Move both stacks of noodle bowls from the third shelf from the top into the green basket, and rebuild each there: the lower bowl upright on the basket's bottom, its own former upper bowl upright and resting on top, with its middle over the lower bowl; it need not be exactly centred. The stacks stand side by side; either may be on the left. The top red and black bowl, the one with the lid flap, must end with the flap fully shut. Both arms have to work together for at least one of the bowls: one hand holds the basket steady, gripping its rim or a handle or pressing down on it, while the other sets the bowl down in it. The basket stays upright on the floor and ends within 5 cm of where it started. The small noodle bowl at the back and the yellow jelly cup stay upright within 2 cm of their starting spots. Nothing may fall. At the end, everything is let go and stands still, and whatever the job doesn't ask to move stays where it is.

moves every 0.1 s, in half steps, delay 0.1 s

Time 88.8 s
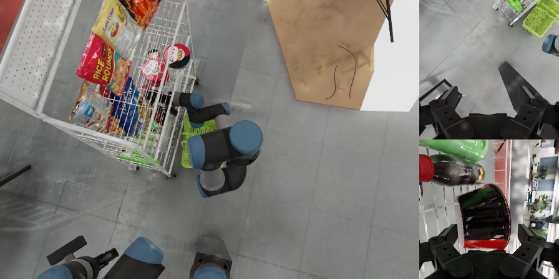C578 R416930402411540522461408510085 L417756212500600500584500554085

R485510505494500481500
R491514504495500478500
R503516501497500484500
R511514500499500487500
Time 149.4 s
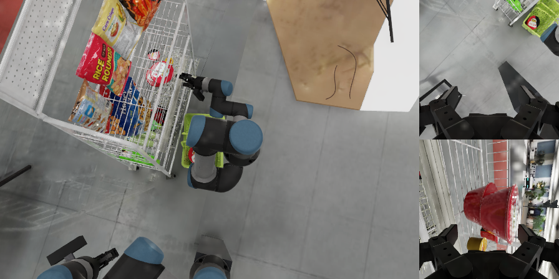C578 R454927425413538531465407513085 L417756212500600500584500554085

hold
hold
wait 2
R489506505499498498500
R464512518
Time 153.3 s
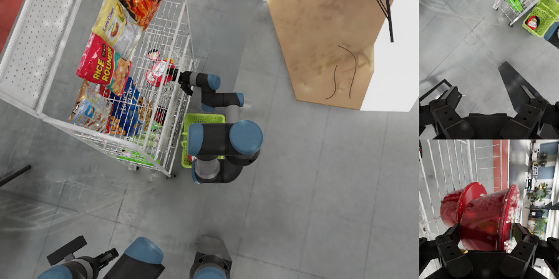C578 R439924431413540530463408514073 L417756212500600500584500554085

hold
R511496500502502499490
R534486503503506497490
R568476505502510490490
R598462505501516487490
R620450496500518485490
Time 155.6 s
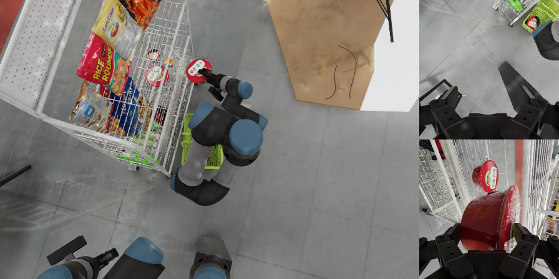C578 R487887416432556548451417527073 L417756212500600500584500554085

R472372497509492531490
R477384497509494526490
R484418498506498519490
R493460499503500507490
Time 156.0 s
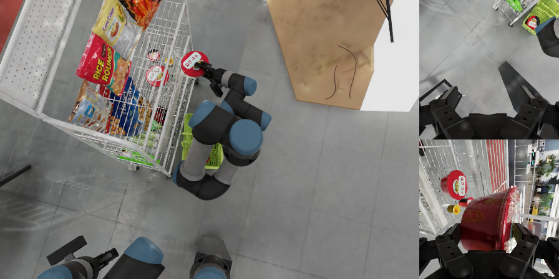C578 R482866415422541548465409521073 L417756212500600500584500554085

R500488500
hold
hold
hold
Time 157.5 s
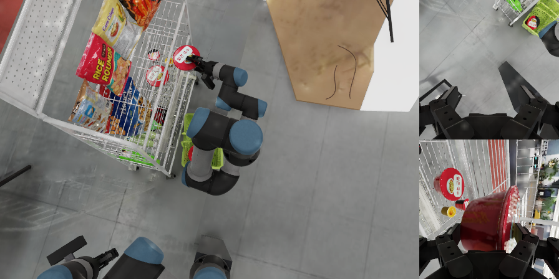C578 R468874427423546544460411522073 L417756212500600500584500554085

R439522531
R449516522
R466510513
R483508505
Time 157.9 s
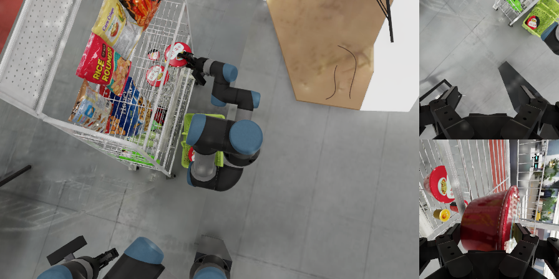C578 R461877431422546544460411522073 L417756212500600500584500554085

R494506502
R498506501
R497504499
R497504499
R497504499
R497504499
R497504499
R497504499
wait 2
R500502500500500500514
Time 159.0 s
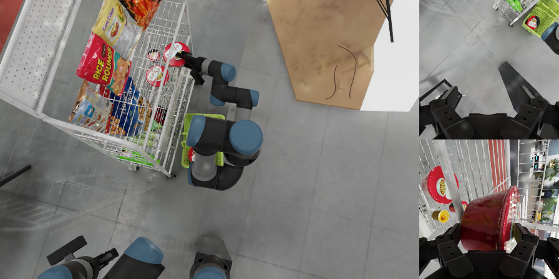C578 R460877431422546544460411522073 L417756212500600500584500554085

R500502500500500500512
R500502500500500500512
hold
hold
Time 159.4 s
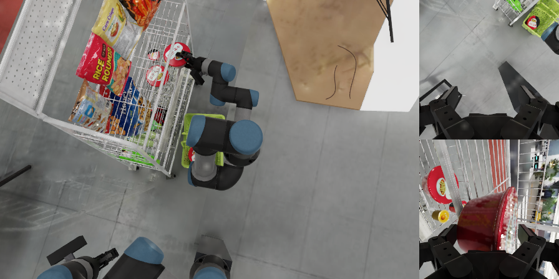C578 R460877431422546544460411522085 L417756212500600500584500554085

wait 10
R509500496
R534500483
R562498467
R580490454
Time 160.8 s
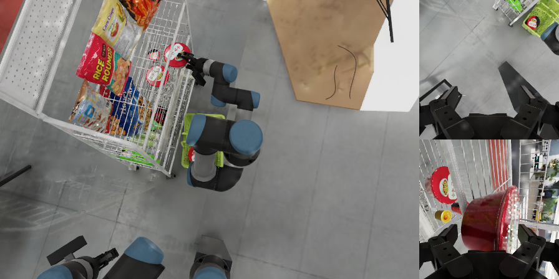C578 R465878428422546543460411523085 L417756212500600500584500554085

R579482450502502504500
R565476454504502505500
R541480469504502505500
R519486488
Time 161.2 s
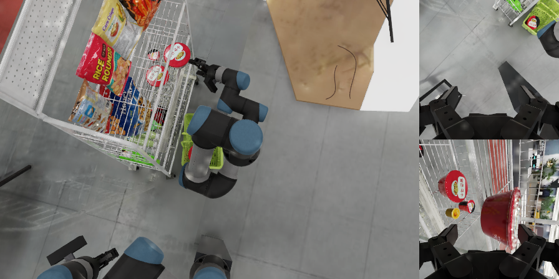C578 R477875420422544544462410522085 L417756212500600500584500554085

R506492499
R503494501
R503494501
R503494501
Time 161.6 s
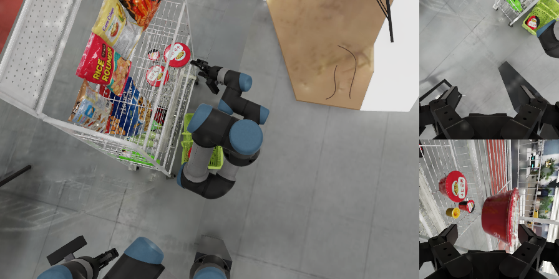C578 R478875420422543544463410522085 L417756212500600500584500554085

R503494501
R503494501
R501494502
R501494502
R501496502
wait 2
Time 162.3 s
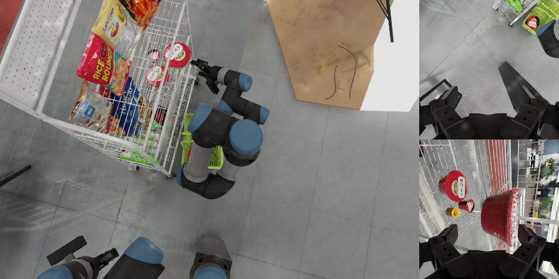C578 R478875420422543545463410522085 L417756212500600500584500554085

hold
R503516503497502503500
R505562507489508514500
R505620507479512527500
R498656496474516535500
R494654481476514535500
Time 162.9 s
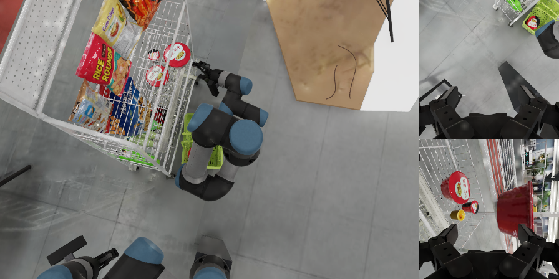C578 R478892421419537546477408533085 L417756212500600500584500554085

R492612477481510526500
R495556485490504513500
R498516494
R499504498
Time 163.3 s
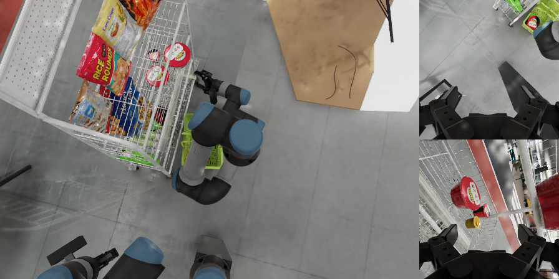C578 R477905418417531546488409540085 L417756212500600500584500554085

R499504498
R499504498
R499504498
R499504498
hold
R489522505502494495500
R461570517509478481500
R423624534518458466500
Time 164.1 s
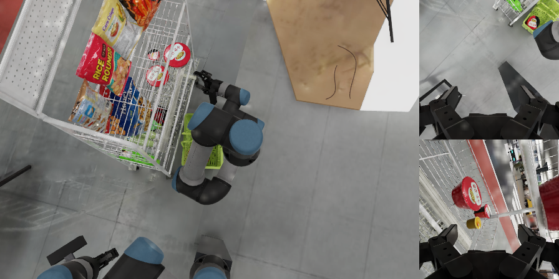C578 R473913420416536541479409537085 L417756212500600500584500554085

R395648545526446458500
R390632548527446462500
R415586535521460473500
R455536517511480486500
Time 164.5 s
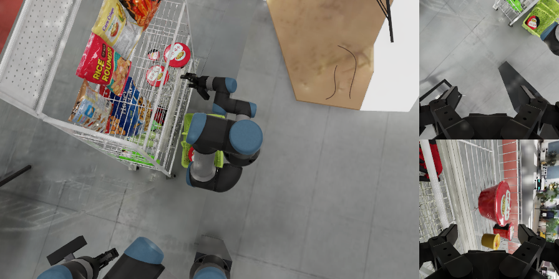C578 R456935427416549522453413514085 L417756212500600500584500554085

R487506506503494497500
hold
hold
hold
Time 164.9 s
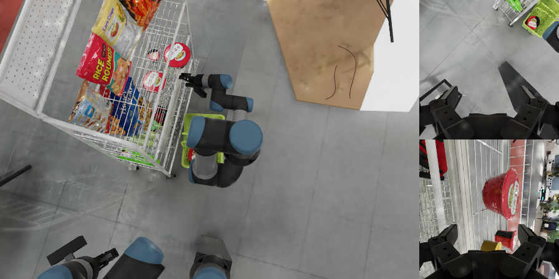C578 R456935427416550521452413513085 L417756212500600500584500554085

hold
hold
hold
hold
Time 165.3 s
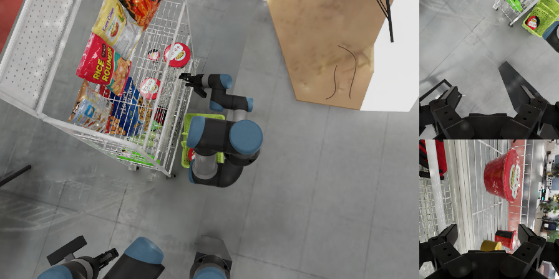C578 R456935427416550521452413513085 L417756212500600500584500554085

hold
R493502490502500499460
R489504479502500499460
R489504479499500498460
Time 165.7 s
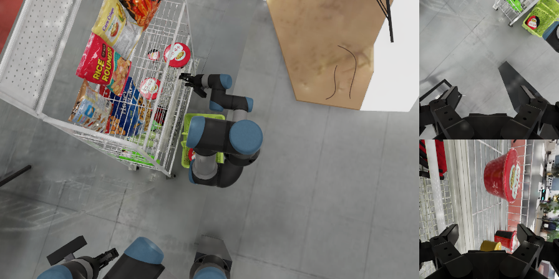C578 R454935425416550521452413512058 L417756212500600500584500554085

R489506479497500499460
R486506478500500500468
R481508471500500500478
R481508471500500500493
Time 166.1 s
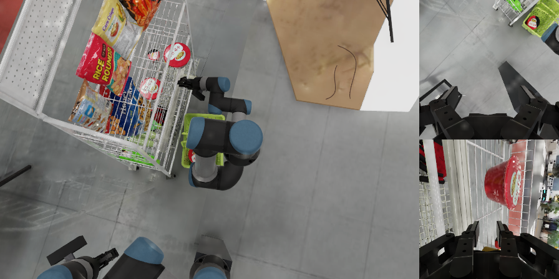C578 R452936422416550521451414512018 L417756212500600500584500554085

R480510469
R481510471
R479514472
R478516475
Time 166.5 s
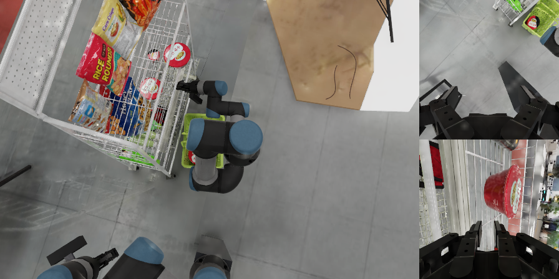C578 R448938417416550521451413512018 L417756212500600500584500554085

R476516475
R476516475
R476518475
R476518475
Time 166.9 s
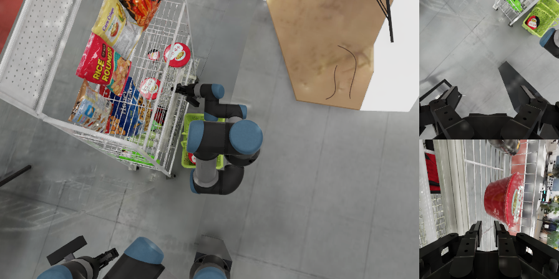C578 R444939414416550521451413512018 L417756212500600500584500554085

R480516480
R480516485
R478518490
R478518494
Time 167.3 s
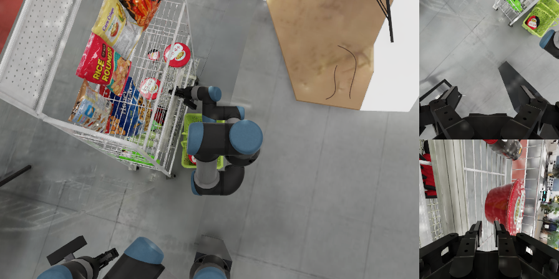C578 R441942412416550521451414512018 L417756212500600500584500554085

R479516496
R481514497
R483512496
R486512497
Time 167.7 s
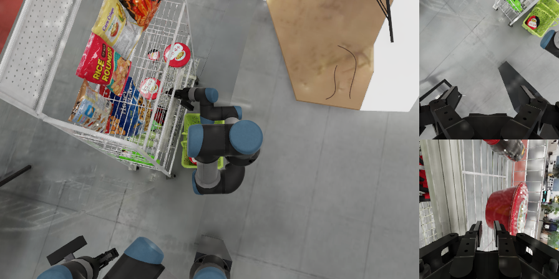C578 R437944411416550521451414512018 L417756212500600500584500554085

R488510498
R489506500
R488504503
R488504503
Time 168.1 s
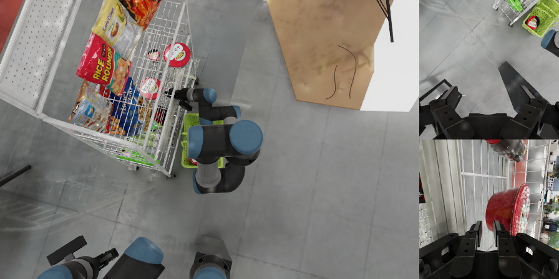C578 R435945412416550521451414512018 L417756212500600500584500554085

R488504503
R492502501
R492502501
R494502501
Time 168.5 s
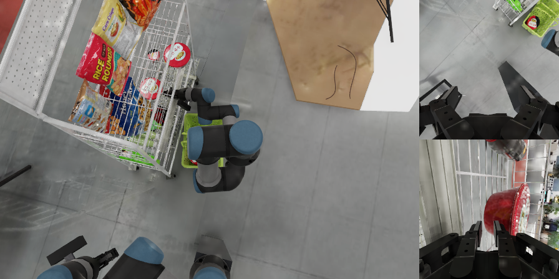C578 R433946412416550521451414512018 L417756212500600500584500554085

R494502501
R494502501
R494502501
R494502501
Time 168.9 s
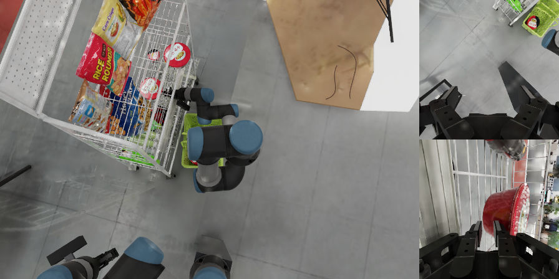C578 R432946412416550521451414512018 L417756212500600500584500554085

R494502501
R494502501
R494502501
R496502502
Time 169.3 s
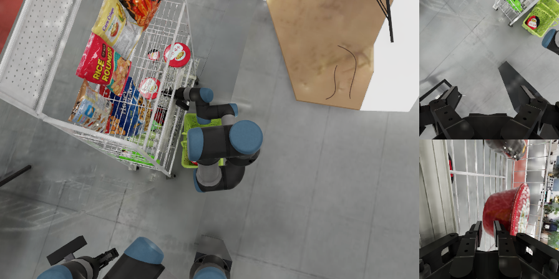C578 R431946413416550521451414512018 L417756212500600500584500554085

R496502502
R494502501
R494502501
R494502501
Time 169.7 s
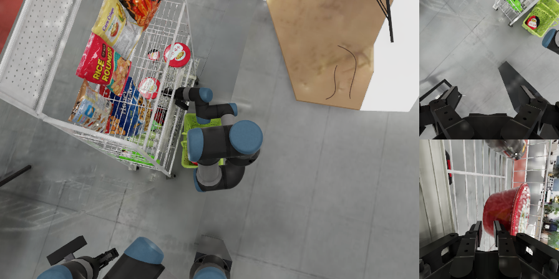C578 R430946413416550521451414512018 L417756212500600500584500554085

hold
hold
hold
hold
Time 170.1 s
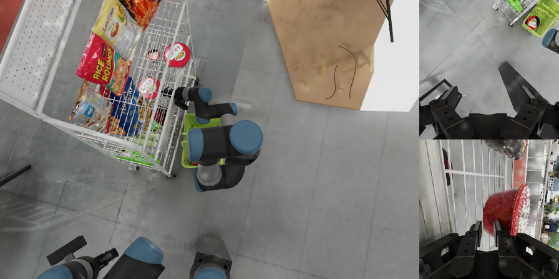C578 R430946413416550521451414512018 L417756212500600500584500554085

hold
R497502499500502500500
R496502500
R496494500
R498484501
R500478500
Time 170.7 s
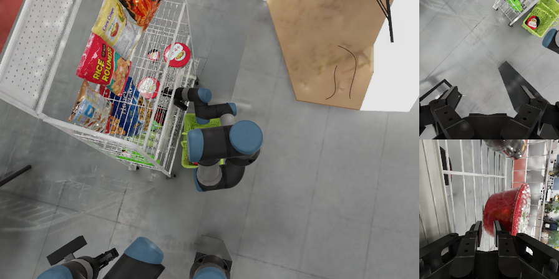C578 R429945413416550522451414513018 L417756212500600500584500554085

R499478498
R499478498
R499476498
R497476499
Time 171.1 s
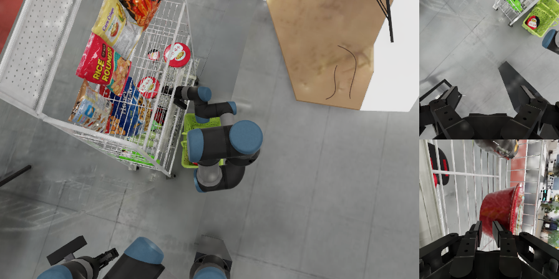C578 R429941413416550522451414513018 L417756212500600500584500554085

R497476497501500502500
R495478498
R495476498
R493478499502500504508
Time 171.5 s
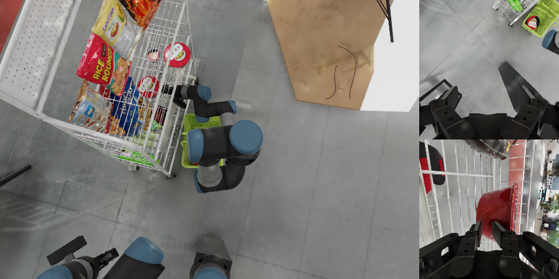C578 R428938413416550522452413513018 L417756212500600500584500554085

R493482499502500504508
R490486498502500504516
R487486501501500502509
R486486502502500504516
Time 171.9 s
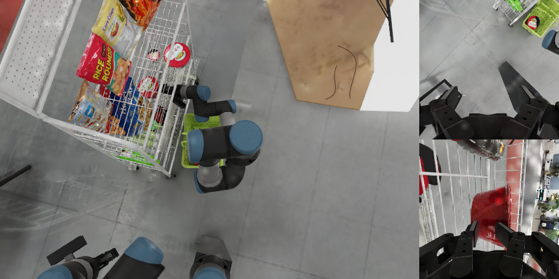C578 R427935413415548523454412512035 L417756212500600500584500554085

R488490503501500506509
R492494501500500504508
R492496501501498502510
R492496501501498502509
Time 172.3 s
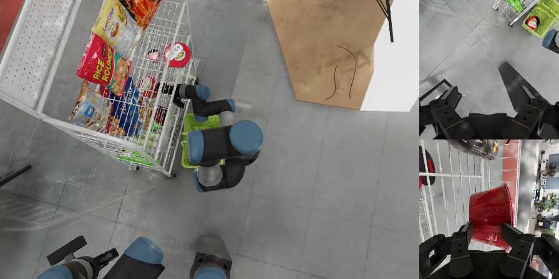C578 R425934414414546523456411512045 L417756212500600500584500554085

R492496501501500502508
R492498501501500502507
R492498501501500502507
R494500502501500502506
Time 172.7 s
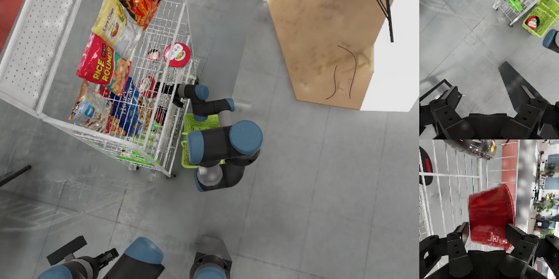C578 R423934414414545523456411511060 L417756212500600500584500554085

R494498501
R494500501
R494500501499500503500
R496500500499500503509
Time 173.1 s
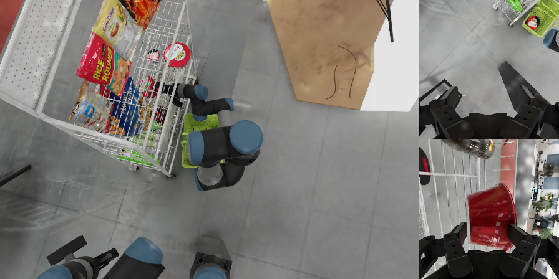C578 R422933415413544523457410511060 L417756212500600500584500554085

R496500500499500503509
R496500500500500500507
R494498502
R494498501
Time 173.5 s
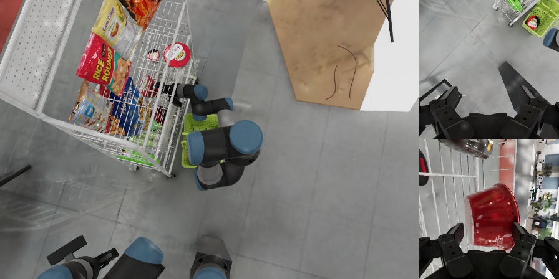C578 R421933415413543523458410511068 L417756212500600500584500554085

R494498502
R496500500
R496500502501500502500
hold
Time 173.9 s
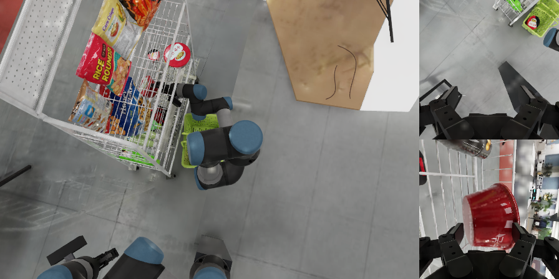C578 R421933415413543523458410511068 L417756212500600500584500554085

hold
hold
hold
R496488502499498503516
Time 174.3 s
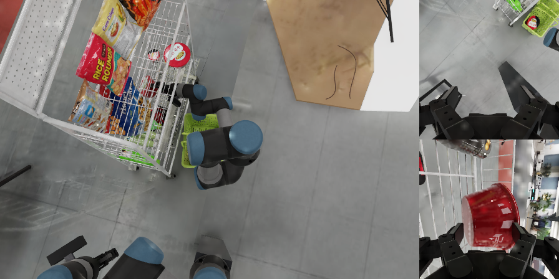C578 R420933415413543523459409510069 L417756212500600500584500554085

R493476505498498505516
R493478505500498504515
R498490505
R492502506498500490500
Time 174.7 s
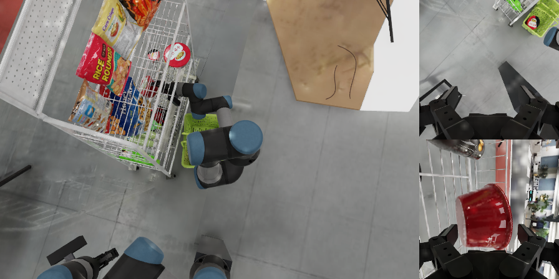C578 R419930416412542522460409511085 L417756212500600500584500554085

R485508506496500480500
R491514504495500478500
R503516501497500484500
R510514498497500488500
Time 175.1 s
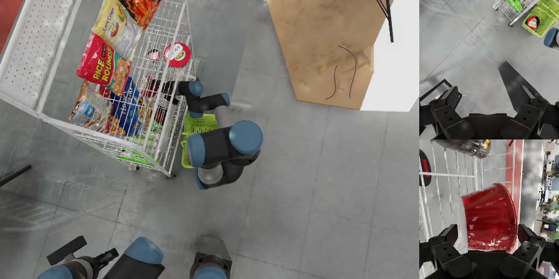C578 R418933416417552521450415514085 L417756212500600500584500554085

R507508497499500492500
R507510497499500494500
R506512498499500494500
R507514495499498492500
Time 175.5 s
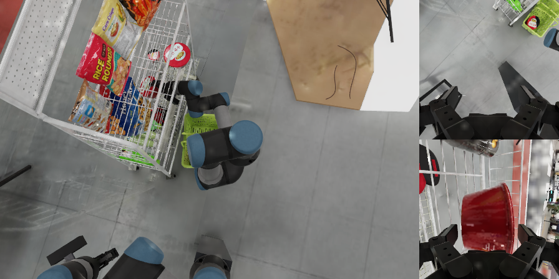C578 R420935416419556520446417515085 L417756212500600500584500554085

R505512496499498494500
R505510496499500494500
R503506497
R503506497
